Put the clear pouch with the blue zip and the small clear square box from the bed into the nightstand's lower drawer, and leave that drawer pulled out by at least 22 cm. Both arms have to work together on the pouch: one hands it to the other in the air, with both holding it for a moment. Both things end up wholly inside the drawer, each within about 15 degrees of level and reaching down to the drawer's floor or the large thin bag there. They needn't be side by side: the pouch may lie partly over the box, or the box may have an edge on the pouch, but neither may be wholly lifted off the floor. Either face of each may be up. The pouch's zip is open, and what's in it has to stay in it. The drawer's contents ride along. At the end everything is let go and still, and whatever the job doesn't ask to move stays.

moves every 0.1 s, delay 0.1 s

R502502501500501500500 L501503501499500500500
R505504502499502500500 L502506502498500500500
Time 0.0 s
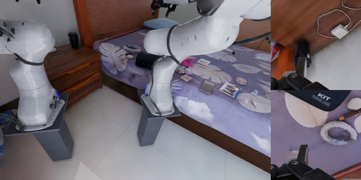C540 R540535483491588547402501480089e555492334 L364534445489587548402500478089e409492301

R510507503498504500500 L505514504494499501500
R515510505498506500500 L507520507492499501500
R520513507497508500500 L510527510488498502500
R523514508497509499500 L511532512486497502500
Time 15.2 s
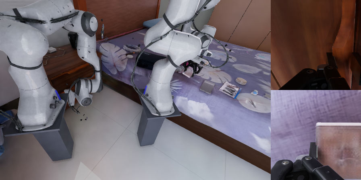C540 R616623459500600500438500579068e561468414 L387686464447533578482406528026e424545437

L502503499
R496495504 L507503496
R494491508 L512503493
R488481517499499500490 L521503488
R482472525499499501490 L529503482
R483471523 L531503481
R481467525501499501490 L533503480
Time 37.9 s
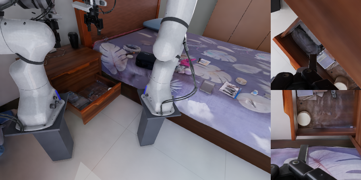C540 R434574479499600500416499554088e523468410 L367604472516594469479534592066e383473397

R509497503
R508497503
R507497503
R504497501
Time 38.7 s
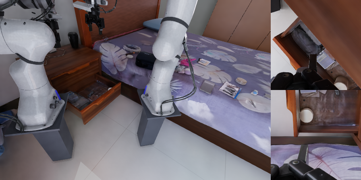C540 R436574479500600500415500553088e524468410 L367604472516594469479534592066e383473397

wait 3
R502501501e501500500
R505502506e501500501
R511503515e501501504
R518505524499500501500e500501507
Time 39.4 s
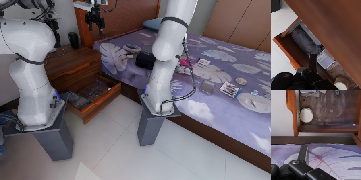C540 R437573481500600500415500553088e524468410 L367604472516594469479534592066e383473397

R526507534498501501500e500502510
R533510543497501501500e499503514
R539513549496502502500e498505518
R546515555495502503500e498506523
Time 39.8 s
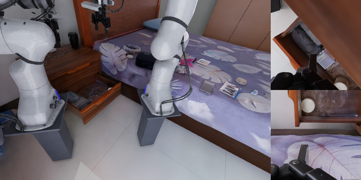C540 R448574493500600499415501553088e526468413 L367604472516594469479534592066e383473397

R553516561495503504500e499508527
R560517566495503505500e500509531
R568518568495503505500e503510534
R576519569495503506500e506512537
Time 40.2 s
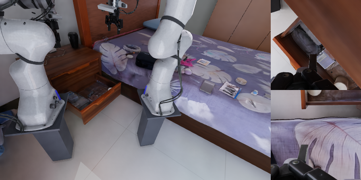C540 R470578511498600495417501555088e529469419 L367604472516594469479534592066e383473397

R586520567496503507500e510513539
R596521564496504508500e516514540
R606522559497504509500e522515540
R615523553498504510500e528516539
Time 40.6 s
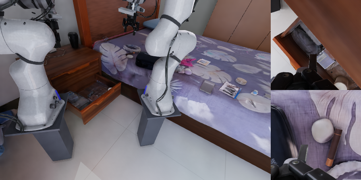C540 R503583530492599492419498559088e534471427 L367604472516594469479534592066e383473397

R623524545499504511500e533517537
R630524536501504512500e539518535
R636525526502504512500e545519531
R640525515504505512500e551520527
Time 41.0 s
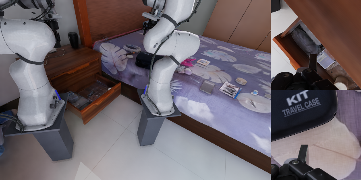C540 R546589539482598493422490562088e546475435 L367604472516594469479534592066e383473397

R643526503506505511500e556521521
R645526491508505511500e559522515
R645526479509506510500e562523508
R597520486507504508500e544518507
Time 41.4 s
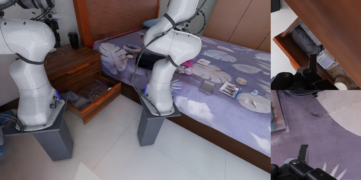C540 R594595534473596501427479565088e562479437 L367604472516594469479534592066e383473397

R595520479508504507500e546519502
R599521469510504506500e548520496
R616523452513506506500e556522488
R628525434514507505500e561523479
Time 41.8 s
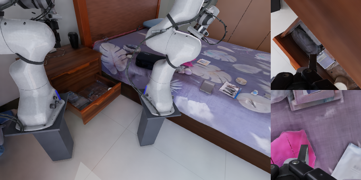C540 R627600521468594511431469566088e577483434 L367604472516594469479534592066e383473397

R590520452511505504500e546520485
R584520448511505502500e543520481
R580520444512505501500e542521477
R588521428514506499500e544522469
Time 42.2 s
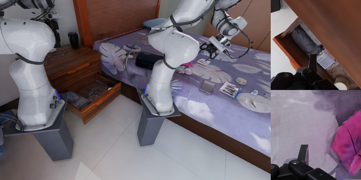C540 R657605499467592523435461565088e591487425 L367604472516594469479534592066e383473397

R592523412515508498500e546524461
R587524403515508497500e543524456
R577524404515508496500e539524455
R566522409514507495500e533524456
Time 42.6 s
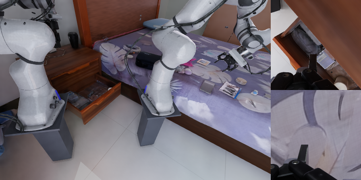C540 R683610466472588538439454564088e601491413 L367604472516594469479534592066e383473397

R556520416512507495500e528523458
R547519423511506494500e523522461
R540517430510506494500e519520464
R533516437509505494500e516519467
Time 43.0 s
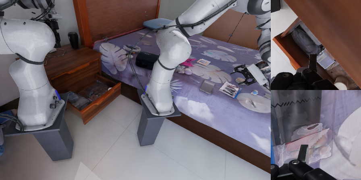C540 R697614437481585548440451563088e607495399 L367604472516594469479534592066e383473397

R527515446507505495500e513517472
R522514457506504495500e511516477
R518512470505503496500e509514483
R514511483504503497500e508512490
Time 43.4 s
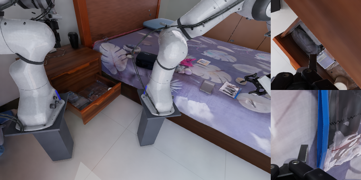C540 R703616419487583554439450562088e609497391 L367604472516594469479534592066e383473397

R511509495503502499500e507511496
R509508502
R508508505
R508508504
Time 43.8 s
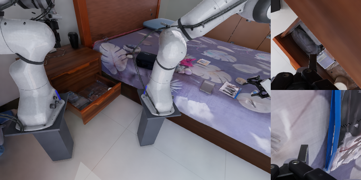C540 R703616417488583555439450561088e610498389 L367604472516594469479534592066e383473397

R507509503
R506508502
R504506501
R503504500
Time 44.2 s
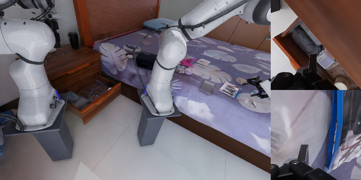C540 R705618418488582556440449561088e611500389 L367604472516594469479534592066e383473397

R502501500
hold
hold
hold
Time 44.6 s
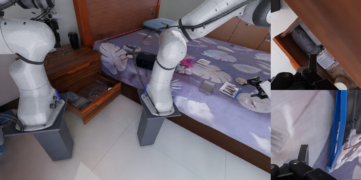C540 R706618418488582556440449561088e612501389 L367604472516594469479534592066e383473397

R498499499
R498499499
R498499499
R498499499
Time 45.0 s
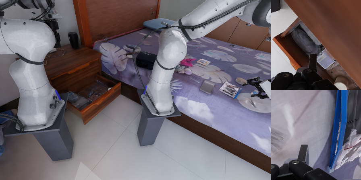C540 R706618418488582556440449562088e612500389 L367604472516594469479534592066e383473397

R498499499
R498499500
R498499500
R498499500
R498499500
R498499500
R498499500
R498499500
R498499500
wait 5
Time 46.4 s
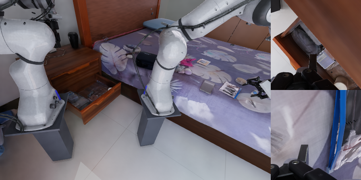C540 R705618418488582556440449562088e611500389 L367604472516594469479534592066e383473397

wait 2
R500502502500500499494
R499504504500500499494
R498504505499501499495
R498505507499501500494
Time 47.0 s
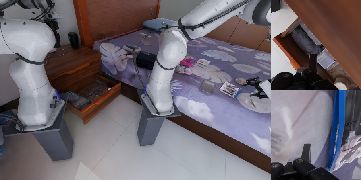C540 R704619418488582556440449562082e611500389 L367604472516594469479534592066e383473397

R498505508499501500494
R498505507499501500495
R498505507500501499494
R498505507500501499494
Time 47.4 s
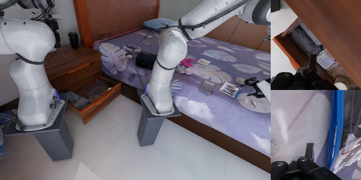C540 R703620420488582556440449562074e611500390 L367604472516594469479534592066e383473397

R498504507500501499495
R498504508500501499494
R498505509500501499494
R498504508500501499495
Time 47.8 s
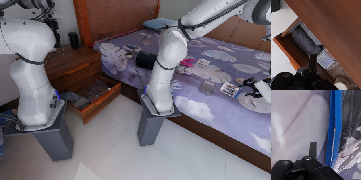C540 R702622422489582556440449562063e611499391 L367604472516594469479534592066e383473397

R498505508
R499506508
R500505508
R500506508
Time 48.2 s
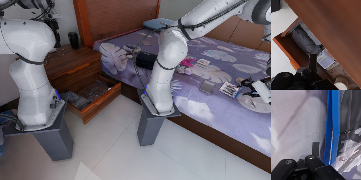C540 R701623423489582556441449562063e611499391 L367604472516594469479534592066e383473397

R501507508
R502508507
R502509507
R503510507
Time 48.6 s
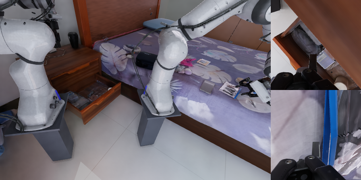C540 R700624425489582556441449562063e611499392 L367604472516594469479534592066e383473397

R503510507
R504512508
R504513508
R505514508
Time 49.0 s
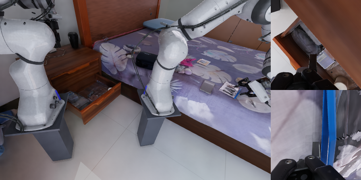C540 R700626426489582556440450563063e611500392 L367604472516594469479534592066e383473397

R505515508
R505515509
R505514508
R505515509
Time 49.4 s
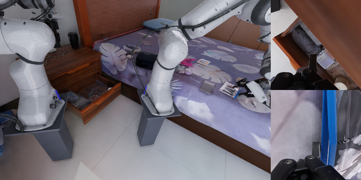C540 R699627427489582556440450563063e612500393 L367604472516594469479534592066e383473397

R500500500
R500500500
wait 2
R499499502500500500489
R498499503500500500489
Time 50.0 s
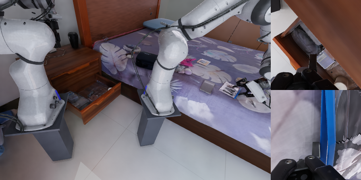C540 R699627428489582556440450563061e611500393 L367604472516594469479534592066e383473397

R497498504500500500483
R497497506500500500492
R498496505500500500483
R499494504500500500490
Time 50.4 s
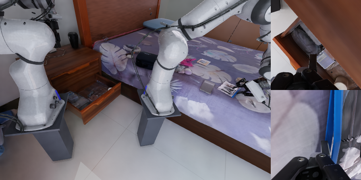C540 R698627428489582556440449562042e611499393 L367604472516594469479534592066e383473397

R500493503500500500480
R500493503500501500489
R500493503500501500479
R500494503500501500489
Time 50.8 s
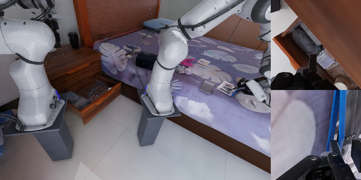C540 R698625428489582556440450562021e610498393 L367604472516594469479534592066e383473397

R500496503500501500479
R500497503500501500488
R501498503500501501489
R501499502
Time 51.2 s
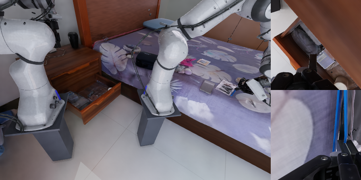C540 R698624428490582556440450562004e610497393 L367604472516594469479534592066e383473397

R501500502
R501500502
R501500502
R501500502
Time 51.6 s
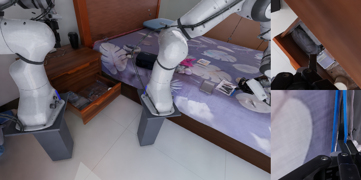C540 R698624429490582556440450562004e610497393 L367604472516594469479534592066e383473397

hold
hold
R501500500
R501499499
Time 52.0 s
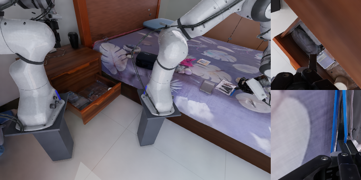C540 R698624429489582556441449563004e609497393 L367604472516594469479534592066e383473397

R501481499
R501464499
R500465499
R499473498
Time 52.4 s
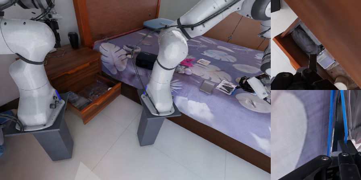C540 R699618430490582557441449563002e608496393 L367604472516594469479534592066e383473397

R496486497
R494496496
R493500496
R493500496
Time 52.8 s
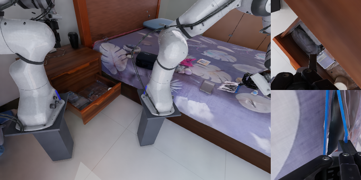C540 R699615430491582556441450563002e607493393 L367604472516594469479534592066e383473397

R495499496
R497498497
R498498498
R499498499
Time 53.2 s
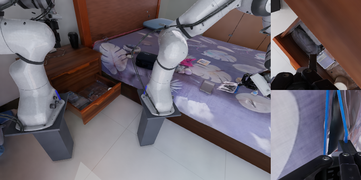C540 R698615429489582556441449563002e607493393 L367604472516594469479534592066e383473397

R499498499
hold
hold
hold
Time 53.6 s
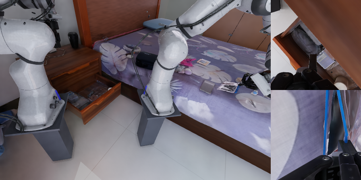C540 R698615429489582556441449563002e606493393 L367604472516594469479534592066e383473397

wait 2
R499496503498500498498
R497492504497500496498
R493481509492500492498
R490472513488500488498
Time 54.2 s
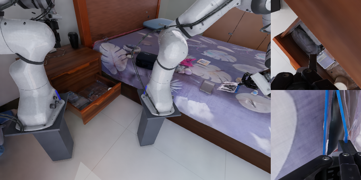C540 R697613429490583555440451563002e603490394 L367604472516594469479534592066e383473397

R486463517485500486498
R482457519484500484498
R482461514486501486498
R482460511486501486498
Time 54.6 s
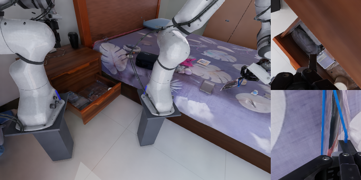C540 R694602436502591542434469568002e593481399 L367604472516594469479534592066e383473397

R483460508485501485498
R486463507486501486498
R485460511487501486498
R485458512488500486498
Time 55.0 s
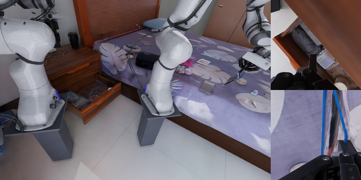C540 R690591438513595528431488571002e579473402 L367604472516594469479534592066e383473397

R488463511490500487498
R485466515491499488498
R482468518492497489498
R477476525495494491498
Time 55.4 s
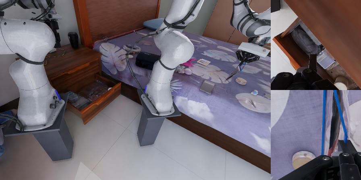C540 R685581442523596518429504570002e568468402 L367604472516594469479534592066e383473397

R472481531498492493498
R478488526500493495498
R477490528500492496498
R476491530500491497498
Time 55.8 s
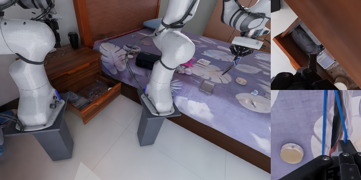C540 R676577450525595517424508565002e560466401 L367604472516594469479534592066e383473397

R481492526501492497498
R478491529501491497498
R476490532501490497498
R480490528501491497498
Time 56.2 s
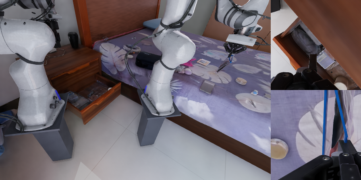C540 R669576457524595519420509559002e556465401 L367604472516594469479534592066e383473397

R476489529501489497498
R472489530501488497498
R477490525502490497498
R472489526502489497498
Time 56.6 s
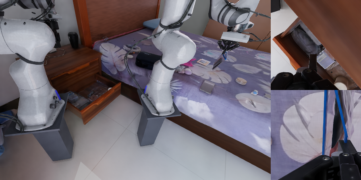C540 R661574464524595520415510551002e551464401 L367604472516594469479534592066e383473397

R469488527502488498498
R474489523502490498498
R470488525502489498498
R466488526502488498498
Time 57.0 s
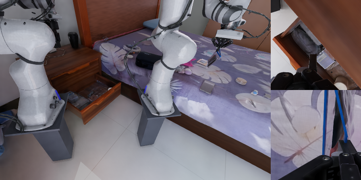C540 R652573470523595522411511544002e546464399 L367604472516594469479534592066e383473397

R472489523502489499498
R468488524502489499498
R465488525502488499498
R471489522502489499498
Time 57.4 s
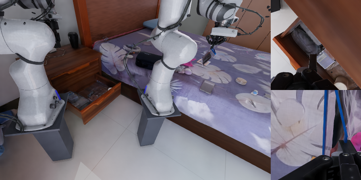C540 R643571476521595524407512535002e541464397 L367604472516594469479534592066e383473397

R467489524502488499498
R464490524502487499498
R470491521502489499498
R467492523503488498498
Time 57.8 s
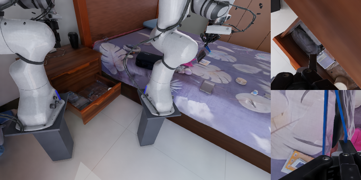C540 R633571481519595526404512526002e537464395 L367604472516594469479534592066e383473397

R464492524503486498498
R469493521503488499498
R466492522502488498498
R464492523502487498498
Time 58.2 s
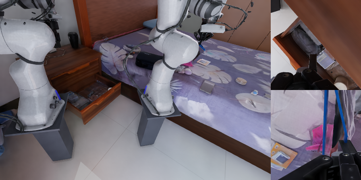C540 R623571485517594528402513516002e533464393 L367604472516594469479534592066e383473397

R469492521502488499498
R466492522503487499498
R463492523503486499498
R469492520503488499498
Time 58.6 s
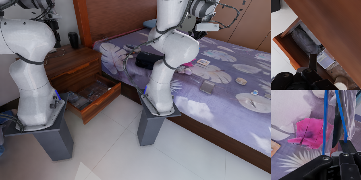C540 R613571490514594530401514505002e530465391 L367604472516594469479534592066e383473397

R465492521502487499498
R462492522502486499498
R467492520503487499498
R464492521503486499498
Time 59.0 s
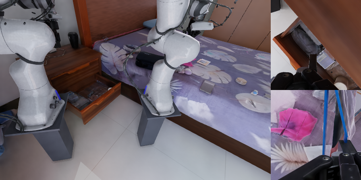C540 R603571495511594532401514494002e529465388 L367604472516594469479534592066e383473397

R461492522503485499498
R467492520503488499498
R463491519503487499498
R460491519503486499498
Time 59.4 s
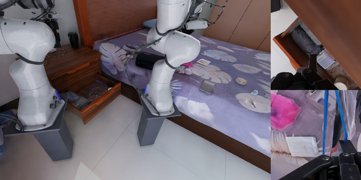C540 R593571498508594533403515483002e527466386 L367604472516594469479534592066e383473397

R466491516503487499498
R462491516503486499498
R458492515503485499498
R464492513503487500498
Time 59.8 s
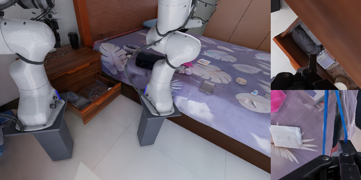C540 R582571501505594535406516471002e526466384 L367604472516594469479534592066e383473397

R460492513503487500498
R457491513503485500498
R464491513503487499498
R460491513503486499498
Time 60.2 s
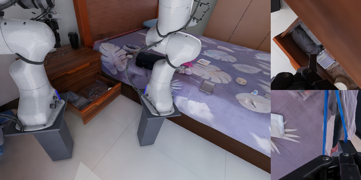C540 R571571503501594535410516460002e526467381 L367604472516594469479534592066e383473397

R457491513503485499498
R463492512503487500498
R459492513503487500498
R456492513503485500498
